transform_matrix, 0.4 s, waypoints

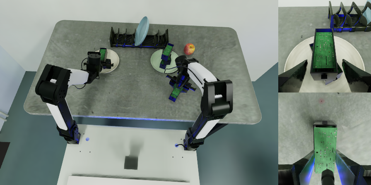R 298 -242 61, 3 -1 -100, -48 -87 -1, 34. L 467 219 80, 86 -1 -51, -1 -100 0, 64. Camera -187 -29 920, 47 1 -89, 5 -100 2
right matrix: 0.874 -0.485 0.028 0.298 -0.485 -0.875 -0.007 -0.242 0.028 -0.007 -1.000 0.061; gripper: 0.034
left matrix: 0.515 -0.007 0.857 0.467 -0.005 -1.000 -0.005 0.219 0.857 -0.001 -0.515 0.080; gripper: 0.064

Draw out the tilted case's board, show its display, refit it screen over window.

right matrix: 0.874 -0.485 0.025 0.298 -0.485 -0.874 -0.015 -0.243 0.030 0.001 -1.000 0.060; gripper: 0.059
left matrix: 0.515 -0.010 0.857 0.467 -0.006 -1.000 -0.008 0.219 0.857 -0.001 -0.515 0.080; gripper: 0.024
